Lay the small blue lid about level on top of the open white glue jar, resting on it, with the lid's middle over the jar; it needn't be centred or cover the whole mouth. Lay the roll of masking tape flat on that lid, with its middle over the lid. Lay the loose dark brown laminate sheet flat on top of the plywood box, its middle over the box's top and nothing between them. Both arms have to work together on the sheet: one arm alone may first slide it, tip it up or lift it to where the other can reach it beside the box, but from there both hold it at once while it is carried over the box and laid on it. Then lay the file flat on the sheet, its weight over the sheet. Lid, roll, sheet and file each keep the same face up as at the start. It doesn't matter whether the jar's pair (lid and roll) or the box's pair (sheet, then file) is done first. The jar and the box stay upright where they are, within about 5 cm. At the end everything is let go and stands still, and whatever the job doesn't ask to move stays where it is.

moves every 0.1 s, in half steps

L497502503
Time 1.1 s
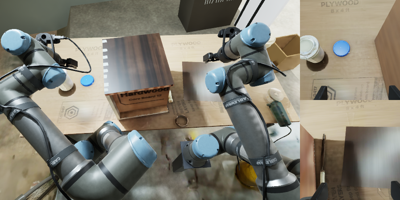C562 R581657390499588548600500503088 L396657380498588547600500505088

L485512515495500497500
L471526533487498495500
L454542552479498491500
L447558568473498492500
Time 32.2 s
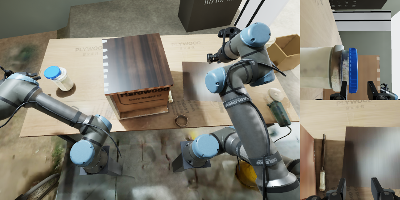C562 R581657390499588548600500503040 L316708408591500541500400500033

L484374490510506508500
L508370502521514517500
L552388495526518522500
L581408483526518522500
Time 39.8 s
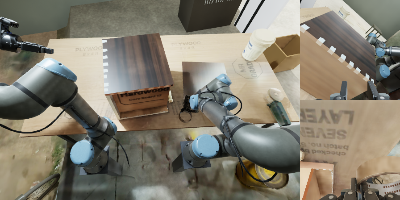C562 R551732357443579478535500406008 L386637386592539506532437429033

R498364520500508500492
R498364520500506500493
R498364518502508500492
R498366520500508502492
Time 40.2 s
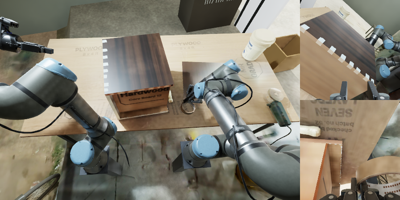C562 R551707361442579481531500405008 L386637386592539506532437429033

R498366518500508502492
R500366520500506500492
R498364518502508500493
R498364520500508500492
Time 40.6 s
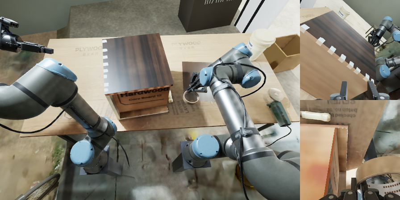C562 R550683364441579483527500404008 L386637386592539506532437429033

R498366518500508500492
R500364520500506500492
R500366518500508500493
R464386527500508500492
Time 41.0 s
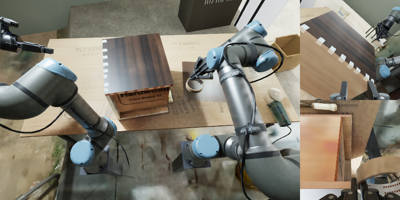C562 R550659368440579486522500403008 L386637386592539506532437429033

R425408535500508500492
R395424541500506500492
R397422541500506500492
R399422542500506500493
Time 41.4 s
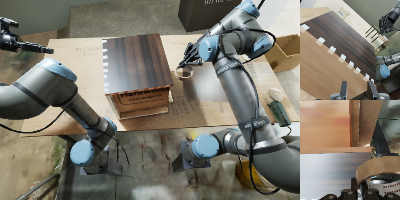C562 R533644375440579489518500402008 L386637386592539506532437429033

R399422542500506500493
R397422541500508500493
R397422541500508500493
R399422542502508500493
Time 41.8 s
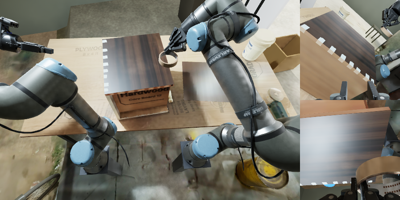C562 R514631382439579491513500401008 L386637386592539506532437429033

R399422542502506500493
R435450525
R471478512
hold
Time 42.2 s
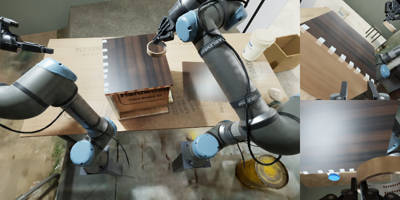C562 R504623387439579493511500401008 L386637386592539506532437429033

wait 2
L509502504502500502500
L537502516502506511500
L580504529502512519500
L622504540502520529500
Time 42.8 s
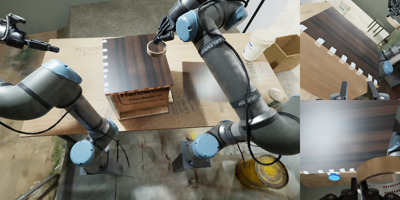C562 R504622387439579493511500401008 L395637389589546502533440427033

L661502543507522534500
L693494537514526540500
L716482524522526540500
L734468505529526537500
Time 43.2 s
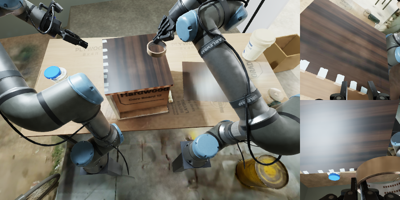C562 R504622387439579493511500401008 L430635395575566495533456416033

L743454482535526530500
L745442454538526522500
L732434429538526514500
L714430407537524508500
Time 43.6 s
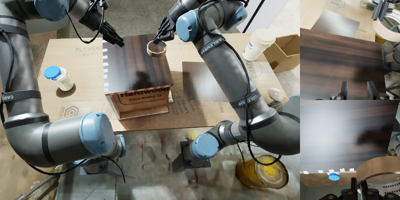C562 R504622387439579493511500401008 L473625387564577501523482404033

L683430398535522501500
L649436397529518496500
L609448413522514494500
L565468442511508496500
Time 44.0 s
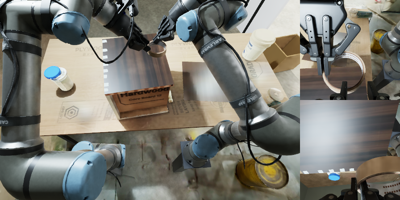C562 R504622387439579493511500401008 L499614370566575507512499401033

L528486475504504499500
L507498495
hold
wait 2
L509512504
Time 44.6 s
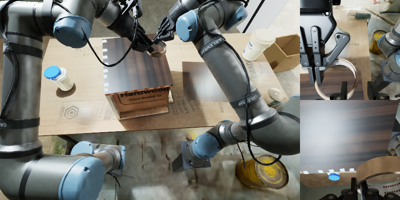C562 R504622387439579493511500401008 L501613368566575507511500401033

L531538507
L554562507
L552560505
L529532500
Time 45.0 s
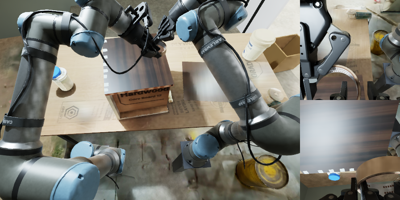C562 R504622387439579493511500401008 L509622369566575507511500401033

L506510499
hold
hold
hold
L500500502500500500468
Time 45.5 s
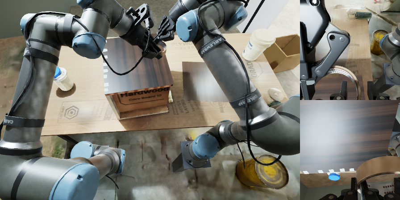C562 R504622387439579493511500401008 L509622369566575507511500401032

L500500500500500500468
L500500500500500500469
L500500500500500500485
L500500500500500500492
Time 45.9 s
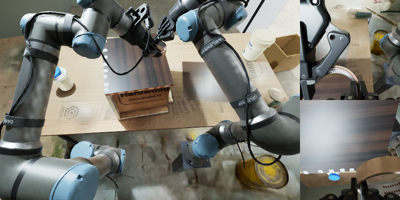C562 R504622387439579493511500401008 L509622369566575507511500401009

L500500500500500500492
L500500500500500500492
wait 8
R500500500500500500520
R500500500500500500520
R500500500500500500520
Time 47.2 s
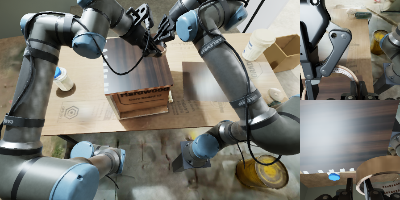C562 R504622387439579493511500401023 L509622369566575507511500401009

R500500500500500500509
hold
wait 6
R528464502
R558426506
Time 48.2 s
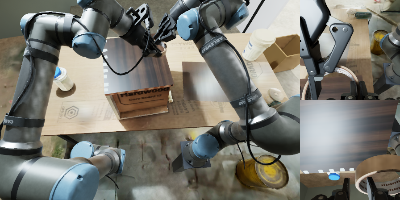C562 R506619387439579493511500401027 L509622369566575507511500401008

R582396509500500500522
R582398509498500500522
R552436505500500500521
R522472503500500500507
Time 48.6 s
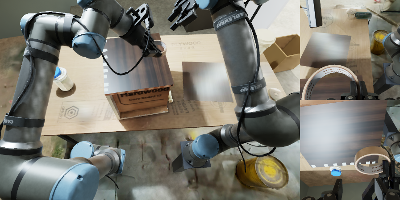C562 R518604388439579493511500401049 L509622369566575507511500401008

hold
hold
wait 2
L494504511
L475516540500494500492
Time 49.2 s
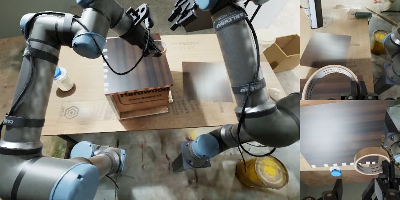C562 R518604388439579493512500401049 L509623370566575508512500401008

L444532582500486500492
L406550623500478500492
L367566652500472500492
L327582668500466502492
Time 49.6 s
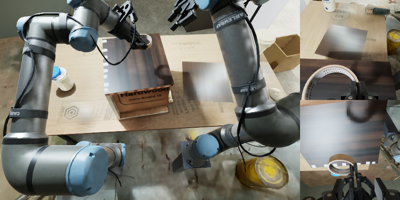C562 R518604388439579493512500401049 L490632392564575517525500403008

L288594669500462502492
L252602658498458502492
L328568596498472500492
L309572580498472500492
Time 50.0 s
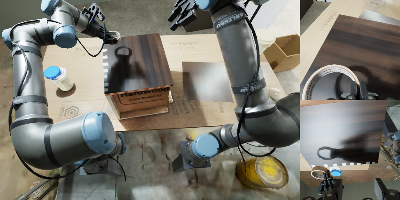C562 R518604388439579493512500401049 L454647416559575530546500411008

L273586568500468500492
L296576557500470500492
L295576532500470500492
L272584513500468500492
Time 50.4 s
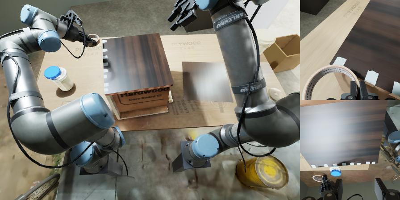C562 R518604388439579493512500401049 L416660425552575541562500421008

L296576508500472500492
L309572486500474498492
L301576466500472498492
L241598441500462498492
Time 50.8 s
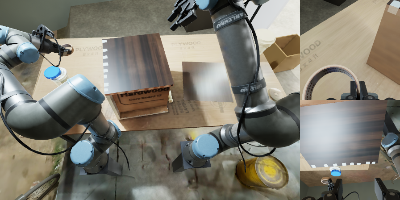C562 R518604388439579493512500401049 L376675422544575550576500435008

L282586429500466500492
L327570430500472500492
L374554440500480500492
L425534459500488498492
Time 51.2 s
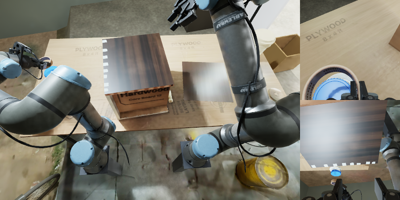C562 R518604388439579493512500401049 L346687410535575557585500448008

L467516481
L491506496
hold
hold
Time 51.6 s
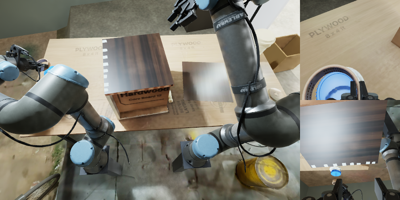C562 R518604388439579493512500401049 L344688409534574557586499449008

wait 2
L503512505
L505522507
L508532510
L508532510
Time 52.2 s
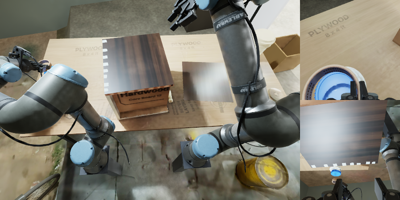C562 R518604388439579493512500401049 L344692410534574558586500449008

L508530512
L506524509
L507520508
L507520508
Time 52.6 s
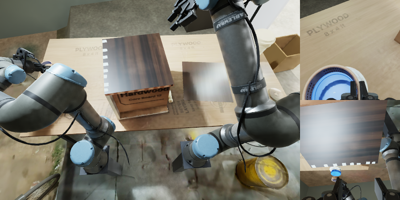C562 R518604388439579493512500401049 L345696412534574558586500449008

L507522508
L507520508
L505518505
L505516505
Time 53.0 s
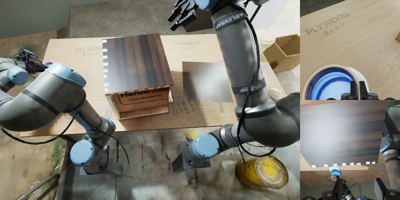C562 R518604388439579493512500401049 L346699413534574558586500449008

L505514505
L505514505
L505512505
L503512503
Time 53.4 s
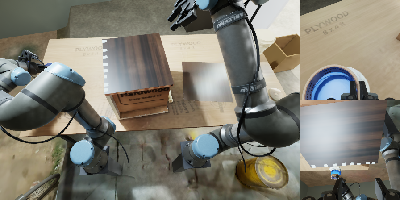C562 R518604388439579493512500401049 L346701414534574558586500449008

L503510503
L503510503
L503506503
L504506501
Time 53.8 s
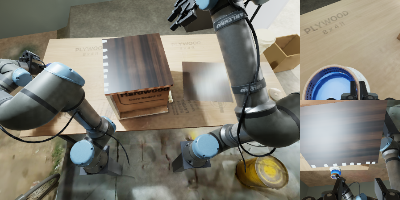C562 R518604388439579493512500401049 L347703414534574558586500449008

L502506500
L502508500
L502508500
L502508500
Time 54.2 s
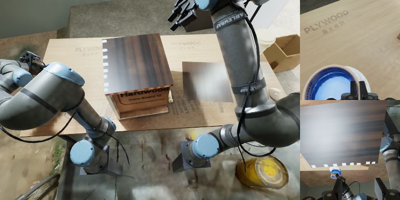C562 R518604388439579493512500401049 L347703414534574558586500449008

L502506500
L502506500
L502506500
L502506500
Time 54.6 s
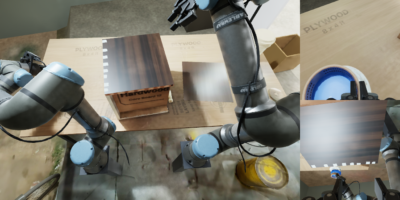C562 R518604388439579493512500401049 L347704414534574558586500449008

L502506500
L502506498
L502508500
L502508500
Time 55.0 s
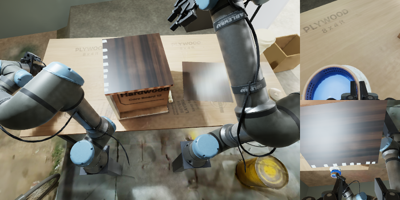C562 R518604388439579493512500401049 L347705414534574558586499449008

L500506500
hold
hold
hold
L502500500500500500520
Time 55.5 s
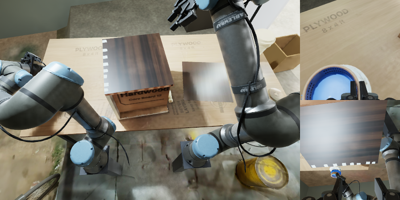C562 R518604388439579493512500401049 L347706414534574558586499449008

L502500500500500500520
L500500500500500500520
L500500500500500500509
hold
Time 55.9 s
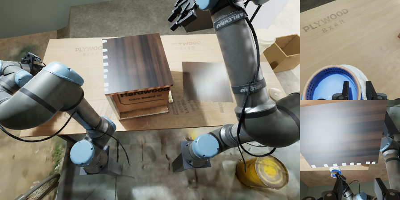C562 R518604388439579493512500401049 L347706414534574557586499449028

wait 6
L500452500
L500404500
L516370499491504494500
L533378499482508488500
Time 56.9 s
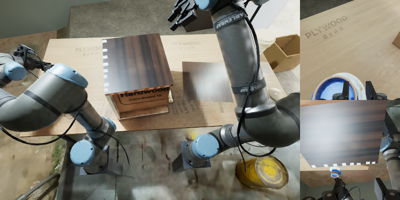C562 R518604388439579493512500401049 L348690414537575555586496448028

L557388500476512480526
L568394498474514480526
L578400498472514478524
L578400498472514478512
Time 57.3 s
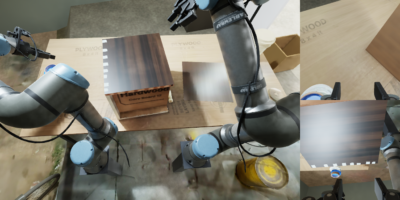C562 R518604388439579493512500401049 L361671414551577538579476444053

L578402500474512478500
L578400500474512478500
L578400500472512480500
L578400500472514478500
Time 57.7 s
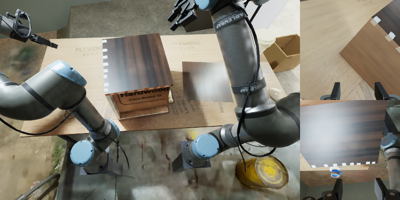C562 R518604388439579493512500401049 L375652414564574521570456444054

L576400500472514478500
L576400498474514478500
L549436500482508488500
L520474500493504494500
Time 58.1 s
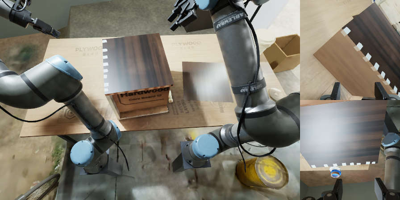C562 R518604388439579493512500401049 L386637414573569506560441446054

hold
hold
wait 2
R501504504
R502512519504498499500
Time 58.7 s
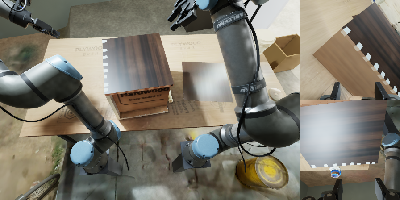C562 R518604388439579493512501401049 L386637414573568506560441446054

R504526540509494498500
R507540565513492495500
R510556586518488494500
R517570604522486490500
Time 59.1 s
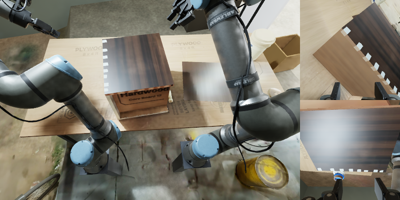C562 R520611400442581497518509402049 L386637414573568506560441446054

R524584618527482489500
R532596629528480485500
R542608640530476484500
R553622646530474482500
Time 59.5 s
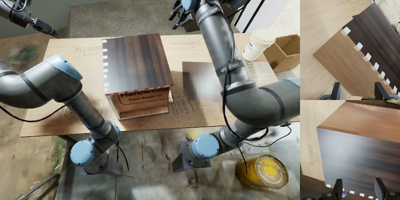C562 R525628423449586505532525409049 L386637414573568506560441446054

R562634648533472480500
R573644646531470478500
R584652645530468476500
R597660639528466473500
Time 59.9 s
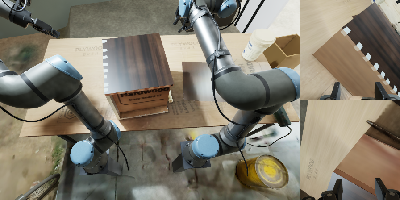C562 R539654450459590514553536423049 L386637414573568506560441446054

R605666631529464471500
R613670620527462471500
R620674607523462470500
R627676595519462469500
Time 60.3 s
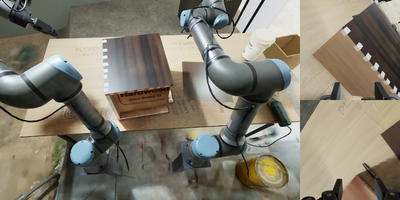C562 R559684471472594521575535444049 L386637414573568506560441446054

R630674581517464469500
R631668567515464468500
R628662552513466470500
R625656539508466471500
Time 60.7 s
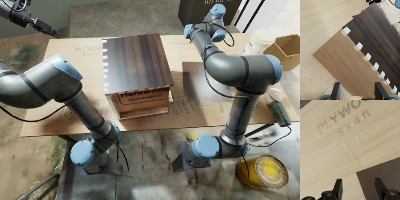C562 R581713483485596525591523466049 L386637414573568506560441446054

R619646527506468473500
R611634518503470474500
R600622509503474476500
R589608503500476480500
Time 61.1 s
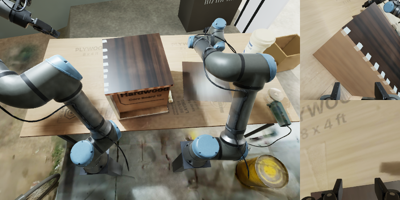C562 R600736486496596526598509485049 L386637414573568506560441446054

R578592498499480484500
R562574495499484487500
R546556494500488490500
R528536496499492494500
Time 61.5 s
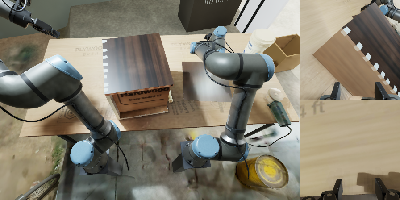C562 R611748486501597526600501495049 L386637414573568506560441446054

R515518497
R506508499
R504504499
R502504498
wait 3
R502506498
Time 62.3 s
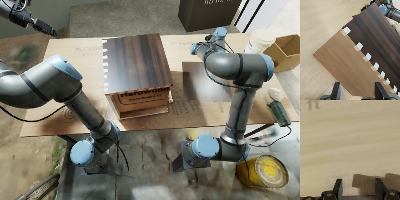C562 R612750486501597526600500496049 L386637414573568506560441446054

R502510500
R500510500
R500508502
R500506500
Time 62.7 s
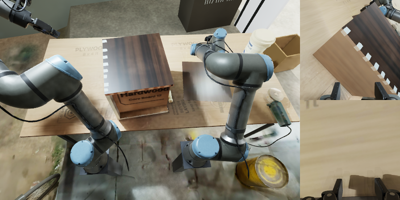C562 R612752485501597525600500495049 L386637414573568506560441446054

R500508502
R500506502
R500506500
R500504500
